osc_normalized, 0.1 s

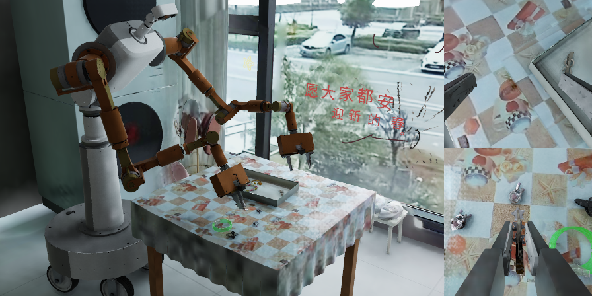R 521 -151 62, 51 -17 -85, -31 -95 1, 11. L 676 232 95, 33 -41 -85, -78 -63 0, 84. Camera 999 -1677 881, -32 88 -34, 94 34 0

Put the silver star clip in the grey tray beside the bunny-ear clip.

[0.003, 0.002, 0.007, 0.000, 0.000, 0.000, 0.83, 0.000, 0.000, 0.000, 0.000, 0.000, 0.000, -1.00]
